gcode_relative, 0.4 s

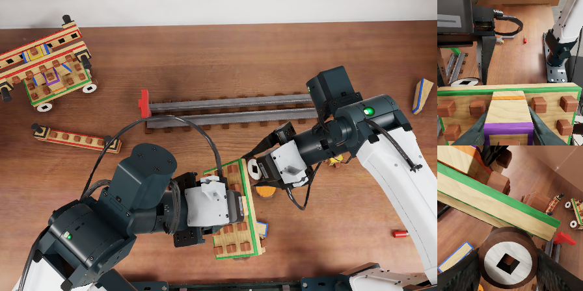R 219 -36 275, -16 82 -55, 83 41 37, 51. L 142 14 319, 14 -80 -59, -99 -11 -9, 31. Camera 31 29 898, 35 0 -94, -3 -100 -1

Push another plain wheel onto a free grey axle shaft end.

T1 G91 G1 X-0.6 Y1.4 Z1.8 A-1.6 B-1.1 C-1.4 S9.6
T2 G91 G1 X-1.2 Y-1.0 Z1.3 A-0.6 B-0.2 C-0.6 S0.0
